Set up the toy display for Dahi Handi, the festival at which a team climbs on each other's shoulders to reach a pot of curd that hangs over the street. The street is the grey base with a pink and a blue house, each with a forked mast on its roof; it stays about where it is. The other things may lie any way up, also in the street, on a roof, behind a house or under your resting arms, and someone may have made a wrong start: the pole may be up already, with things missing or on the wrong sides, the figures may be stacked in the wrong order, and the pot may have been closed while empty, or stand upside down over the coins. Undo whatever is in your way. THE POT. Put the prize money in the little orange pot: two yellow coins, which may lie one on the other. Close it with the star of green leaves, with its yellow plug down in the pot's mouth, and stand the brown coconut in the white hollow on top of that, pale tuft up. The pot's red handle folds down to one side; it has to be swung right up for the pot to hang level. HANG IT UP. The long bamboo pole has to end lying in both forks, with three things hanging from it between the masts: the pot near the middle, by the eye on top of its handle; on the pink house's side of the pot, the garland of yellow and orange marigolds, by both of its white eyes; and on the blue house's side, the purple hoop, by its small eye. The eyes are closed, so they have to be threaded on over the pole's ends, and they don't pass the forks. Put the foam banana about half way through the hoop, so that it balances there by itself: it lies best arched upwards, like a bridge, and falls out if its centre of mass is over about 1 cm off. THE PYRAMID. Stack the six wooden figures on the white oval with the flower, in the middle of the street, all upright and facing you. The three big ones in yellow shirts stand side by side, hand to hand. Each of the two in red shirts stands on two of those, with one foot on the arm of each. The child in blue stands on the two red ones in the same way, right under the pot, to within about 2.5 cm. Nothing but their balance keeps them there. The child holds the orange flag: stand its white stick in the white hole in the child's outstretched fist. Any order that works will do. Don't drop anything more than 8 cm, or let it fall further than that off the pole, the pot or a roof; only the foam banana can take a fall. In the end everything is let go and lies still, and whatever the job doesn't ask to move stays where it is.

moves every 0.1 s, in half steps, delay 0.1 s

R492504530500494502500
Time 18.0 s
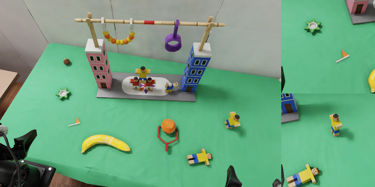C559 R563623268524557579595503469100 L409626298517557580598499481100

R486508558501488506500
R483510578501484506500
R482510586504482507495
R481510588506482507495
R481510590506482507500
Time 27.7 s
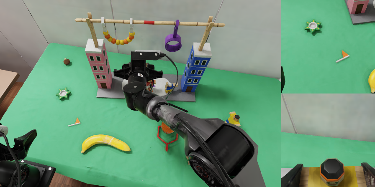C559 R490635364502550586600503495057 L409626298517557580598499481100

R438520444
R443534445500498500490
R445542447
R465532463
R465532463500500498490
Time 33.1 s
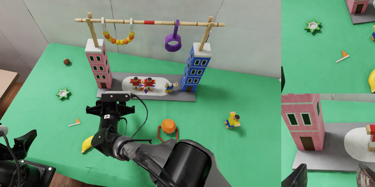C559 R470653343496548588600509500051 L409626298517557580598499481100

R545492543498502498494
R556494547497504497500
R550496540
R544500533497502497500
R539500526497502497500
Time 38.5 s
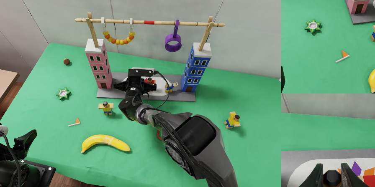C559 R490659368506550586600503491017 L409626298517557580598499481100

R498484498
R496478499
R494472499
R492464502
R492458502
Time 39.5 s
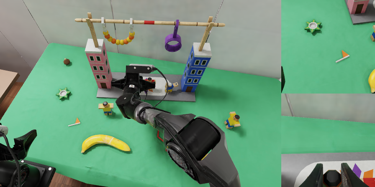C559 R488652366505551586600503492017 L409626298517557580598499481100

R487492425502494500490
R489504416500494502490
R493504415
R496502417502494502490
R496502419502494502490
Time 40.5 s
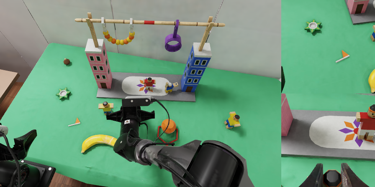C559 R485656334499552585600502500017 L409626298517557580598499481100

R503508485504496501490
R501508487
R501510494
R502514498
R504518499
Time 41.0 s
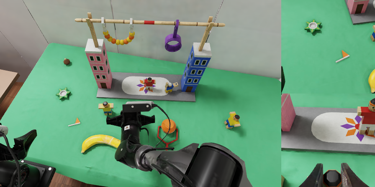C559 R485658332497551586600503501017 L409626298517557580598499481100

R504520499
R504520499
R504520501
R504516501
R504510501
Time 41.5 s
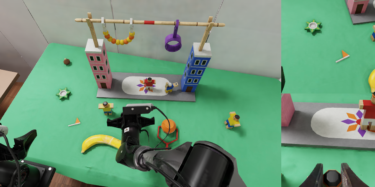C559 R485661332497551586600503502017 L409626298517557580598499481100

R506504501
R506502501
R506502501
R504502501
R504502501
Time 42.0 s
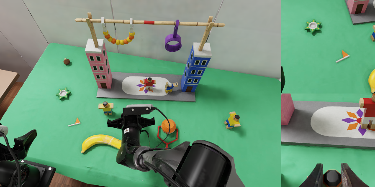C559 R485662332497551586600503502017 L409626298517557580598499481100

hold
hold
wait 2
R500500500500500500525
R500500500500500500525
R500500500500500500519
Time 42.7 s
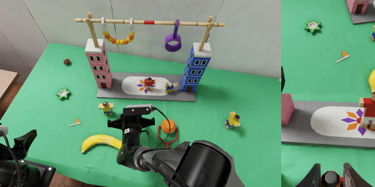C559 R485662332497551586600502502039 L409626298517557580598499481100

hold
hold
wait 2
R498492484
R499484467
R501476457
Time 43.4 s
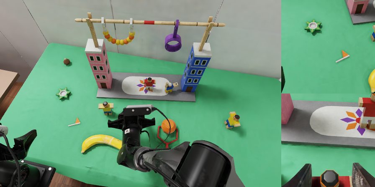C559 R486662330497551586600502502041 L409626298517557580598499481100

R500468453
R503468497502502502516
R509470541502504502516
R508474556502504502508
R513476567502504502517
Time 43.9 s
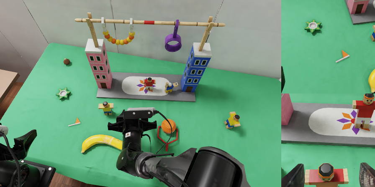C559 R488657331500550587600502499057 L409626298517557580598499481100

R516482570500502502517
R516488570500502500508
R526494570498500500507
R531496567498500500507
R532498560
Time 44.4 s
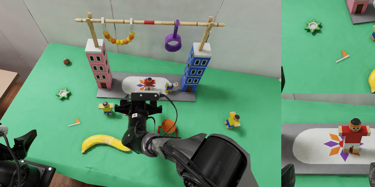C559 R495655345504549587600503494079 L409626298517557580598499481100

R517498541
R513504532498498500500
R508510527
R508512525
R507510523
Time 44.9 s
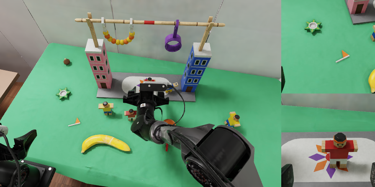C559 R501656352505549587600502493080 L409626298517557580598499481100

R504506520498500502500
R502504518
R502504516
R501506514
R499506515
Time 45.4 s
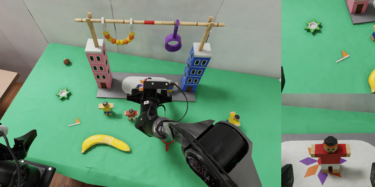C559 R504658355506550587600501492080 L409626298517557580598499481100

R499502513
R494500510
R491498506
R491498504
R489496505
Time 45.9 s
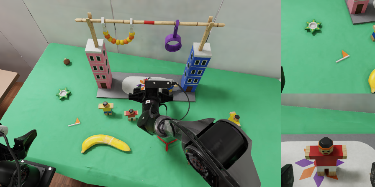C559 R505659356506550587600501492080 L409626298517557580598499481100

R489498505
R492498502
R496498501
hold
hold
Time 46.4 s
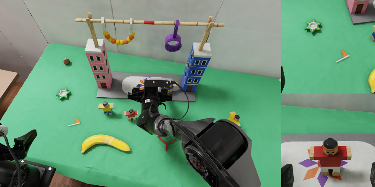C559 R504659356504550586600503493080 L409626298517557580598499481100

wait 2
R502504516
R503512530500502500500
R504518538
R504520534
R501516524498500498500
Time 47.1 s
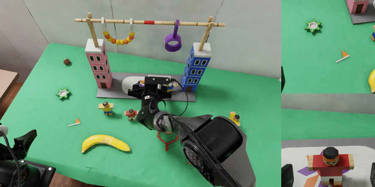C559 R504661362505550586600504492080 L409626298517557580598499481100

R500514520
R500512516
R502514516
R503512512
R500512510
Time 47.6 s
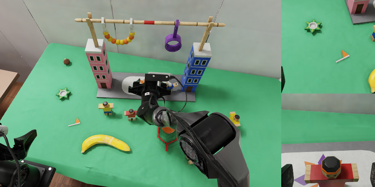C559 R504663366505551586600504491080 L409626298517557580598499481100

R501512512
R501512512
R502508508
R500504502
hold
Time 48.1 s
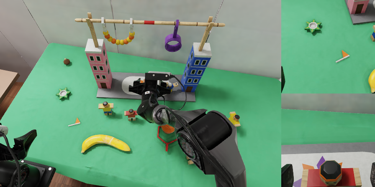C559 R505665368505551586600504491080 L409626298517557580598499481100

hold
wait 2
R500502500500500498460
R500502500500500498460
R500500500500500498460
R502500500500502500460
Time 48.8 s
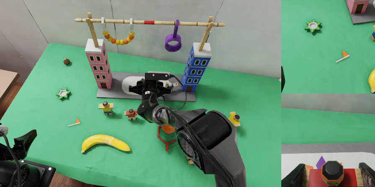C559 R505665368506551586600503492054 L409626298517557580598499481100

R502500500500502500460
R502500502500502502460
hold
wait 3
R500476500
R500452498
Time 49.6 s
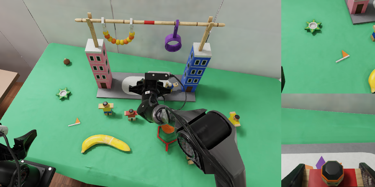C559 R505665368506551586600503491054 L409626298517557580598499481100

R499448469500498502490
R497448441501496504490
R493466440
R495484431499498504490
R501488424
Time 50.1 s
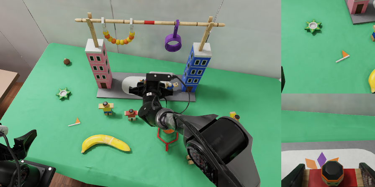C559 R505658359504552585600504492054 L409626298517557580598499481100

R505490415501500504490
R505492411
R503492411503496503490
R501492412503496503490
R497494413503496503490
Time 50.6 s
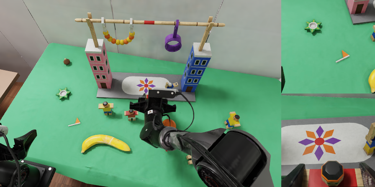C559 R506658341503554584599507492054 L409626298517557580598499481100

R493496413505494503490
R493500413504494501490
R489502412502494502490
R483504414502494500490
R484502430
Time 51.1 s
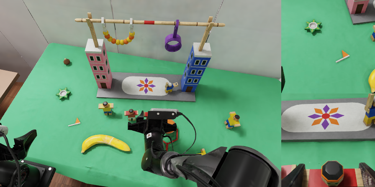C559 R503660323498553585600507498054 L409626298517557580598499481100

R484502438503496497490
R486500446505494495490
R488502454505494495490
R495512470505496495490
R502522481505498495490
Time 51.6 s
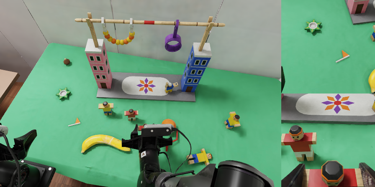C559 R498660313495552585600505502054 L409626298517557580598499481100

R508520490
R505516495
R503514497
R503516497
R503516497
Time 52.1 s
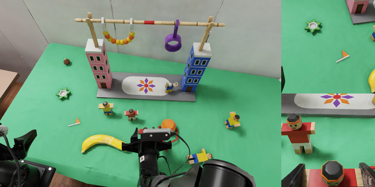C559 R498665312496551586600504502054 L409626298517557580598499481100

R505516497
R505516497
R505510497
R505506497
R506500499
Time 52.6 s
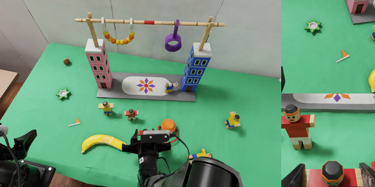C559 R498667312496551586600505502054 L409626298516557580598499481100

R506500499
R507500496
R507500496
R506500499
hold
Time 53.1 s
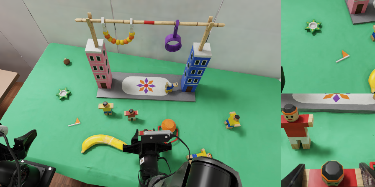C559 R499667312496551586600504502054 L409626298516557580598499481100

hold
hold
R500500498500500500525
R500500498500500500525
R500500500500500500521
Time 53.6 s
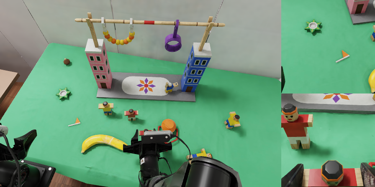C559 R499667312496550586600503503075 L409626298516557580598499481100

hold
hold
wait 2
R501490479
R501478459
R502466444
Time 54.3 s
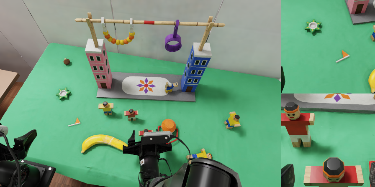C559 R498667309495551586600503504078 L409626298516557580598499481100

R505460441
R511448487505494505493
R516436533512484508493
R519444567512484508489
R514460579509484504492
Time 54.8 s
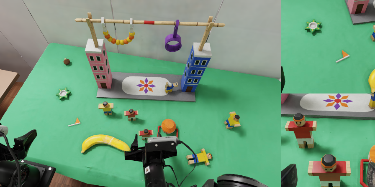C559 R501656308490546588599506508068 L409626298516557580598499481100

R512474579505486503500
R506486552500488502500
R509490551500490502493
R516490562500490502493
R525490574500492502500
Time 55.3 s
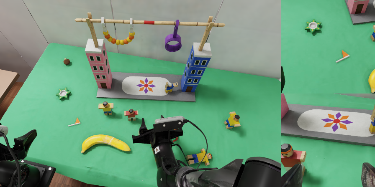C559 R506655321485545588599505515058 L409626298516557580598499481100

R530492577498490502495
R534496577498490500495
R534500570498490498500
R538506569495490497500
R542508567495490497500
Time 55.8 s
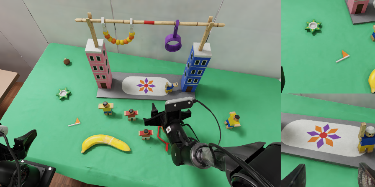C559 R515655336480545587598505520053 L409626298516557580598499481100

R540508561495490497500
R528504543495492497500
R524502536497494497500
R524502534497494497500
R523502532497496497500
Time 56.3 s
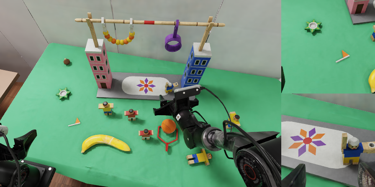C559 R522656345477548585597504525053 L409626298516557580598499481100

R521500530
R518498525498498498500
R515498523
R515498521
R515498519498498498500
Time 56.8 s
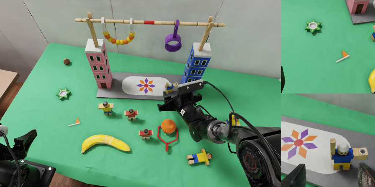C559 R525657349476549583596503526053 L409626298516557580598499481100

R515498519
R514498517
R509496514
R507496511
R504496509
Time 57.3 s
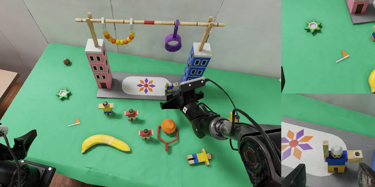C559 R526658351475550583596503527053 L409626298516557580598499481100

R506496507
R506494507
R506494507
R504494507
R501496506
R500496502
hold
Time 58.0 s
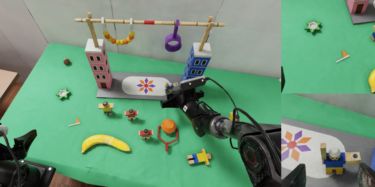C559 R527657352475551583596503527053 L409626298516557580598499481100

hold
R493504514
R488510529
R489510525
R489516523
R489518523
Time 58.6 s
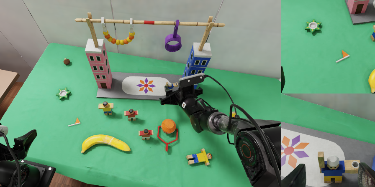C559 R526658356476550583596503526053 L409626298516557580598499481100

R488516521
R490516519
R489514517
R491514514
R492512510
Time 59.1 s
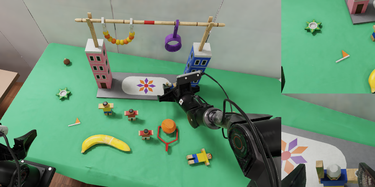C559 R525661360476550583596503526053 L409626298516557580598499481100

R492512510
R492514510
R492514510
R493510506
R492506502
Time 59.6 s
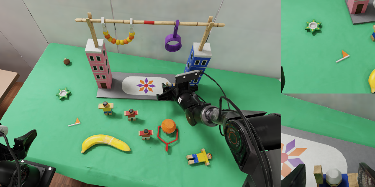C559 R525663362476551583596504526053 L409626298516557580598499481100

R494502499
R494502499
R494504499
R494504499
R496502499500498498460
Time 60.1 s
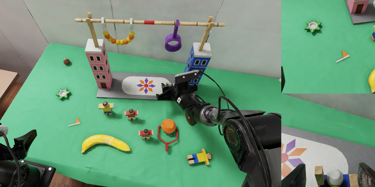C559 R524663362476551583596503526053 L409626298516557580598499481100

R498500500500498498460
R500500500500498500462
R500500500500500500475
R500500500500500500475
R500500500500500500475
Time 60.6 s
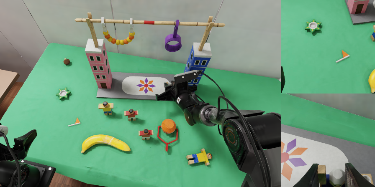C559 R524663362476551583596503527026 L409626298516557580598499481100

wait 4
R500476500
R500452500
R498448492501510506490
R495450485505518511490
R505468466505530513490
R517484447503538514490
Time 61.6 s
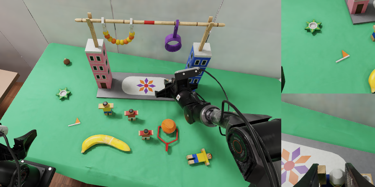C559 R523656360480550584598507520026 L409626298516557580598499481100

R542490439504542509490
R560490437503544505490
R553488455504534501490
R555492453504532499490
R558494448504532499490
